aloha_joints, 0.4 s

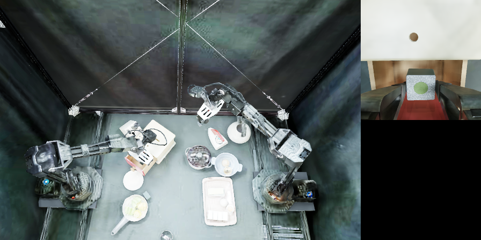R joints -44 11 -19 18 90 0, 256 -105 260, -13 29 -95, -72 63 29, 39. L joints 24 -2 32 1 57 -30, 131 183 84, 3 -5 -100, -59 -81 2, 36. Camera -212 14 1232, 44 -2 -90, 1 -100 2
[0.426, -0.035, 0.554, 0.019, 0.988, -0.532, 0.54, -0.770, 0.200, -0.335, 0.307, 1.563, 0.002, 0.59]

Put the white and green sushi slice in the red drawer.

[0.429, 0.057, 0.624, 0.017, 0.887, -0.527, 0.00, -0.770, 0.200, -0.335, 0.307, 1.563, 0.002, 0.60]
